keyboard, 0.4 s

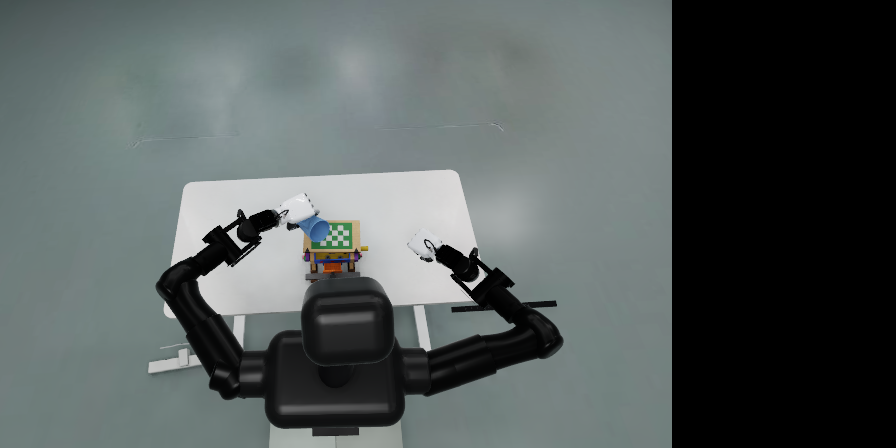R 276 1140 479, -14 98 -10, -59 0 81, 7, tips -44 127 181, -48 160 201, -49 123 148, -68 130 138, -88 137 128. L -102 1080 584, 23 97 5, 83 -23 51, 63, tips 35 98 189, 37 194 199, 43 125 148, 65 130 140, 85 134 133. Camera 1309, 0 88 47, 100 0 0

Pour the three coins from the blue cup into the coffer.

R> x2 L> a36 f8 w8 q12 l10 x44
